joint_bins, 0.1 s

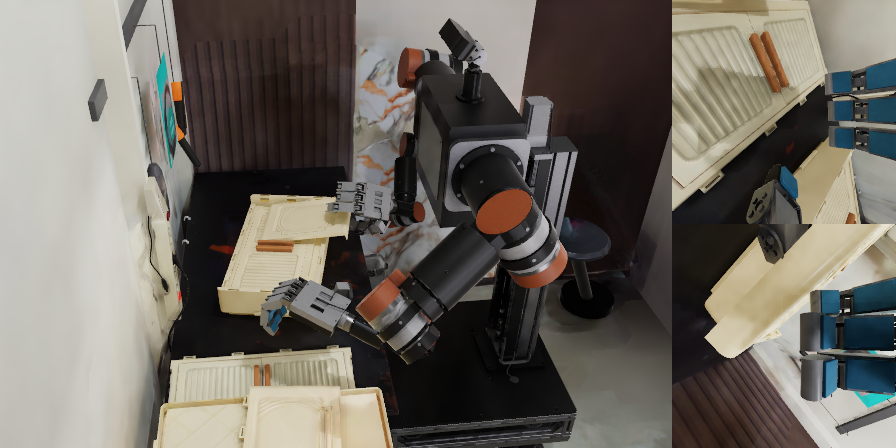R joints 101 -78 1 61 -124 -85 -99, 313 -239 124, 72 -57 -40, -50 -3 -86, 0, tips -100 -71 132, -88 -95 125, -49 -85 86, -25 -100 81. L joints -146 -69 34 94 70 -81 49, 446 237 133, 27 -20 -94, 96 2 27, 56, tips -100 60 138, -109 131 141, -81 146 139, -50 154 133. Camera 501 1559 1322, -9 -82 -56, -99 11 0

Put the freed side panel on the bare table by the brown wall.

129 130 129 134 128 132 125 0 128 128 128 128 128 128 128 128 128 128 128 129 128 128 128 128 128 128 128 99 128 128 128 128 128 128 128 128 128 128 128 128
